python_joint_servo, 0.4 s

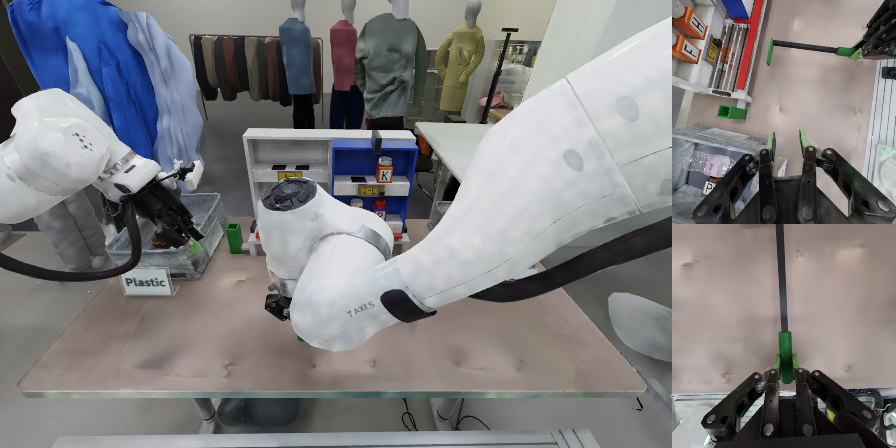R joints 48 8 10 -126 -18 139 73, 328 63 63, 21 -1 -98, 1 -100 1, 21. L joints -32 -20 29 -142 -24 131 88, 468 309 160, 13 -45 -88, -96 -27 0, 42. Camera -58 15 561, 83 -3 -55, -2 -100 2
right.servo_j([0.831, 0.140, 0.180, -2.192, -0.306, 2.420, 1.276])
right.gripper.move(0.021)
left.servo_j([-0.552, -0.341, 0.501, -2.473, -0.410, 2.293, 1.527])
left.gripper.move(0.042)

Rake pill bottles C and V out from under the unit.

right.servo_j([0.790, 0.077, 0.162, -2.278, -0.285, 2.459, 1.208])
right.gripper.move(0.000)
